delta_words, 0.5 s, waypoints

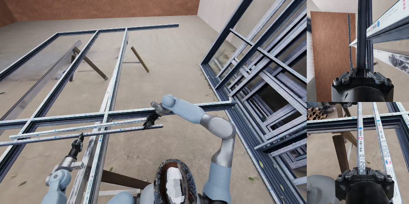R -97 824 533, -63 75 -21, -16 14 98, 21. L -524 800 469, -4 14 99, -2 99 -14, 21. Camera 1669, -2 71 70, 100 2 0

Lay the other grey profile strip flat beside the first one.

R left 18 up 5 away 6 tipaway 2 tipright 2 close 21 L left 13 down 21 away 3 tipaway 2 ccw 2 tipright 2 close 21
